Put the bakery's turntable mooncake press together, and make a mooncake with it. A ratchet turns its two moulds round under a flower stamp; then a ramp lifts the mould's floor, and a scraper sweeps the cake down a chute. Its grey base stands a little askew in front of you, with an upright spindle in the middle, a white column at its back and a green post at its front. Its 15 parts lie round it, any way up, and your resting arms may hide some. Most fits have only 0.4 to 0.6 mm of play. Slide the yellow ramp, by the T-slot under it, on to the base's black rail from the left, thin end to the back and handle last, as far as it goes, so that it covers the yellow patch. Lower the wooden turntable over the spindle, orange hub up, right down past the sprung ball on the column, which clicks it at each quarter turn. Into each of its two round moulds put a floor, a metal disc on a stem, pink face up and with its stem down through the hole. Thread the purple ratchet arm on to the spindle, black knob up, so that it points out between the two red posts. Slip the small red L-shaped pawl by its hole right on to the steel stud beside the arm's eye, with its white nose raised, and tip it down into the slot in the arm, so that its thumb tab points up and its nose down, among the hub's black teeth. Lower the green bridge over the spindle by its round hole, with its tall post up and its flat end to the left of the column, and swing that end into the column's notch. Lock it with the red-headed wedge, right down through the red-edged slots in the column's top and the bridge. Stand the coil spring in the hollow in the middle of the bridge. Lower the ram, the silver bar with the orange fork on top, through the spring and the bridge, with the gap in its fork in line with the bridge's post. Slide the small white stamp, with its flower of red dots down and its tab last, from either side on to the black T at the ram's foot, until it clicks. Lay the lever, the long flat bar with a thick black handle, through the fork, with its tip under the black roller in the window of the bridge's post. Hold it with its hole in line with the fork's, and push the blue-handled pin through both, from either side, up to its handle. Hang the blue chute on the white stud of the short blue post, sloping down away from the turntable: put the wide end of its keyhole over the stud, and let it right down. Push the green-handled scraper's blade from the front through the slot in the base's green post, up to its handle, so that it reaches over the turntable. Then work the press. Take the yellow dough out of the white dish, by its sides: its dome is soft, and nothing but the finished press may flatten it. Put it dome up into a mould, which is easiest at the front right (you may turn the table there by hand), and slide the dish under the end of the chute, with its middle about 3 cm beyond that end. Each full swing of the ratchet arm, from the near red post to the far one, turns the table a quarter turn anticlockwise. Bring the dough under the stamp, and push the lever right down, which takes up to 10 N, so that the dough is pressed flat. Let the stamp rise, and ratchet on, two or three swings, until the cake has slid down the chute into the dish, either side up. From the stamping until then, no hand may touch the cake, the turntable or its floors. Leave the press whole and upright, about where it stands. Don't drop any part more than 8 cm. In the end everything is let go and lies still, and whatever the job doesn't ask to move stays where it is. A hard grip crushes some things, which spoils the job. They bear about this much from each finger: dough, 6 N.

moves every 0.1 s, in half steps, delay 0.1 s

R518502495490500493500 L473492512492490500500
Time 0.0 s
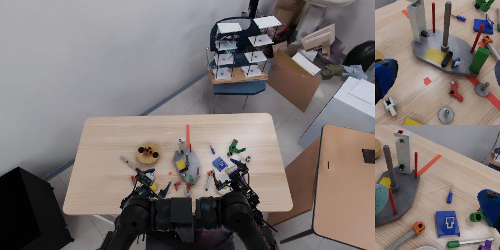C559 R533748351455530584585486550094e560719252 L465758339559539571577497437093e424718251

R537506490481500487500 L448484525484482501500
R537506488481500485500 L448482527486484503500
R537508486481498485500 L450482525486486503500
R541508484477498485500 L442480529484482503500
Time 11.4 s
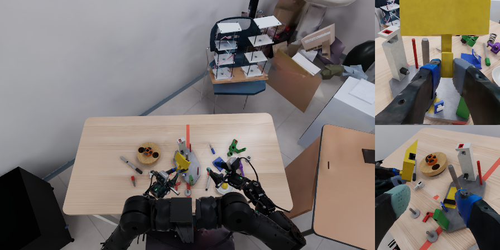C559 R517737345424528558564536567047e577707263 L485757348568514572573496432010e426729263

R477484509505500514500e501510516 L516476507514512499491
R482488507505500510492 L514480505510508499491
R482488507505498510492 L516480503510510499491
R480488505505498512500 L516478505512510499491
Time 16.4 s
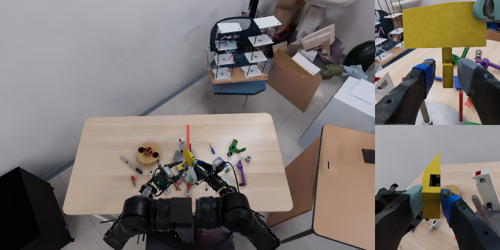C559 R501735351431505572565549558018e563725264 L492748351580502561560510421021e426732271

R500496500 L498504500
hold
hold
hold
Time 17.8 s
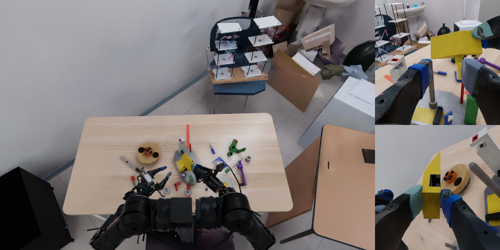C559 R499750351429514569554574541018e561728266 L473750345579492561561502421027e418724267

R496502502 L528546500499500488500e525532523
R496500502 L540550494499502488500e529534526
R496502500 L522532497
R496502500 L520522501500500496500
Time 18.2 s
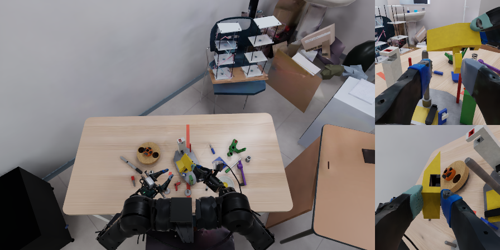C559 R499751352428514568553575540018e560728267 L477757344579487560561498421027e421729271

L524520499500500496500
L528520498498500496500
L520516499
L516512499502500498500
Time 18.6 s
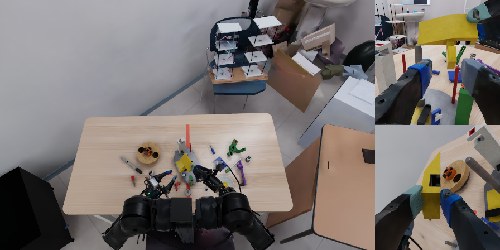C559 R499751352428514568553575540018e560728267 L481761344578485561561495421027e425732272

L514510499
L514510499500500498500
L514510499
L514510497500502498500
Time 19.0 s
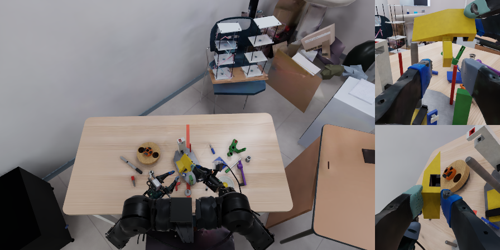C559 R499751352428515568553575540018e560728267 L484763344577484561561495421027e427733273

L512508499
L508504498
hold
hold
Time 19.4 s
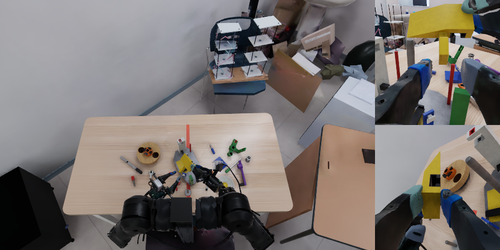C559 R499751352428515568553575540018e560728267 L485765344578484561561494421027e429734274

hold
L511494511
L519492521
L519490521
L517490517
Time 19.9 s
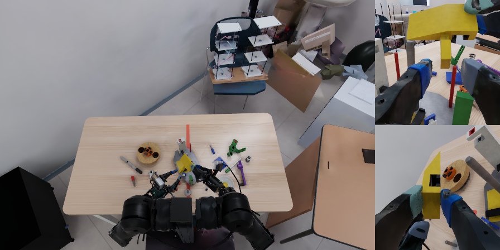C559 R499751352428515568553575540018e560728267 L487764347578484561561495421027e430735275

L515492513
L513494511
L512496509
L512496509
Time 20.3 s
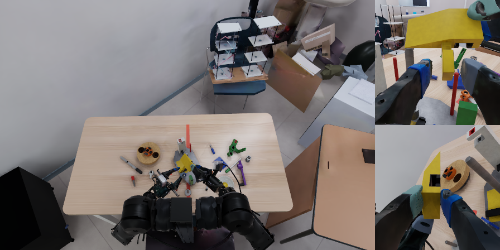C559 R499751352428515568553575540018e560728267 L490763349578484561561495421027e431736276

L512496509
L510496507
L508496504
L506498504
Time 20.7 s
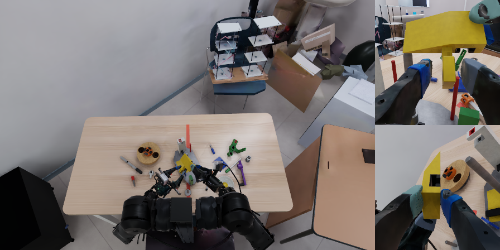C559 R499751352428515568553575540018e560728267 L492763351578484561561495421027e432737277

L504498502500500498472
L502498500500500498472
L500498500500500498487
L500498500500500498491
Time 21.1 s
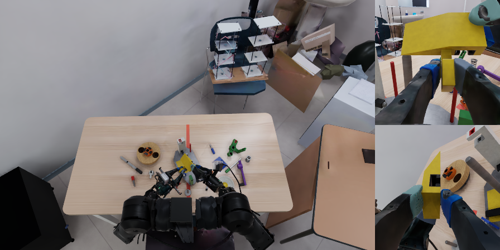C559 R499751352428515568553575540018e560728267 L492762351578483561561495421010e433737277

L500500500500500498491
L500498500500500498491
hold
hold
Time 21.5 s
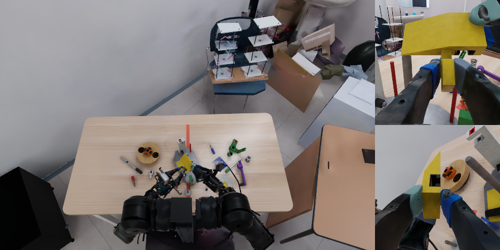C559 R499752352428515568553575540018e560728267 L492762351578483561561495421010e433737278

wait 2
R500500500500500500514
R500498500500500500513
R500500500500500498509
hold
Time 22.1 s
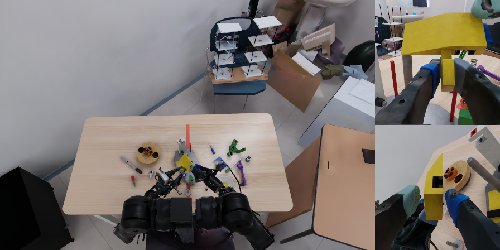C559 R499751352428514568552575540029e561728267 L492763351578483561561494421010e433737278

R502504498
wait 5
R519498479 L484512505493506512491
R538496458500498498500 L467526508489510523491
R530512464505490486508 L455534513488512531491
R511526481509482475508 L453536515488510531491
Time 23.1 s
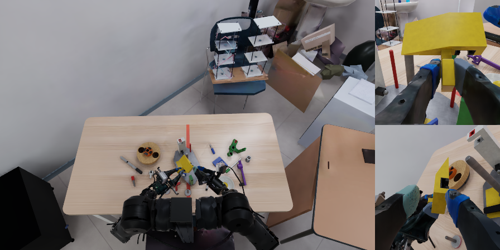C559 R502750348427514567553573542031e563725265 L489767350582495557556495418010e429735279

R498530500514480471511 L455538517488510529491
R491528514514480471508 L453544517488510529491e464478538
R487524517514478473511 L453554515488512529491e469478544
R487520519516478473508 L455566509486514531491
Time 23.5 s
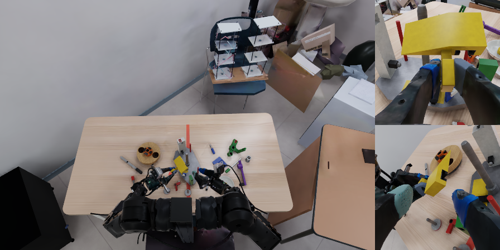C559 R502756347422524558560558555045e566725268 L479775353586516549550498413010e423732284

R493512514511488483500 L471544508491506520491
R491512514511488485508 L471544508493504518491
R489520511511484479507 L465556508491508523491e497490544
R491514512509488482500 L467552510491506522491e496490542
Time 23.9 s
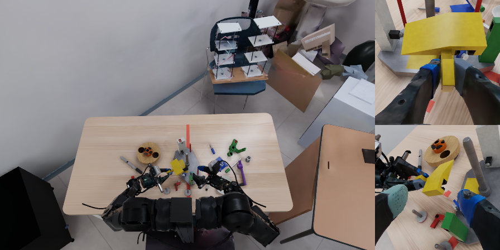C559 R499760349421532552561544566055e566726273 L473786353585532541544499410010e422730290

R489510513511488485507 L469550510491508520491
R489516511509486482507 L467556512491506520491
R489514511509488484500e502502530 L469558508491506520491
R493506510506492492500e505498522 L480534505495504512491
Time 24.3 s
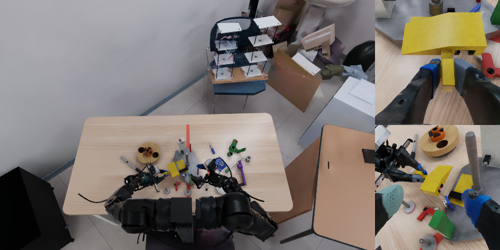C559 R497763350421539547559532574063e565728278 L467797354582546534539499408010e423730298

R493512512509488484508 L495524510498500508491
R491522516513484475508 L509526513498500506491
R491512512509488484500 L510518509e518500527
R489508511509488488514 L500506508e505494518
